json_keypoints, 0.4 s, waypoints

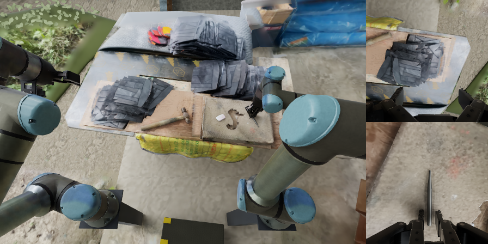R 482 -359 45, -4 -1 -100, -33 94 0, 20. L 368 450 411, 47 0 -88, 0 100 0, 88. Camera -90 36 935, 50 -1 -86, 1 -100 2
{"right": {"points": [486.1, -358.5, 164.5, 488.3, -378.4, 44.5, 475.1, -340.4, 44.7]}, "left": {"points": [312.4, 449.5, 517.4, 368.4, 503.8, 411.5, 368.5, 396.2, 411.0]}}

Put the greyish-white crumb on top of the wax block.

{"right": {"points": [485.6, -356.9, 180.9, 488.2, -376.9, 60.9, 475.3, -339.7, 60.9]}}
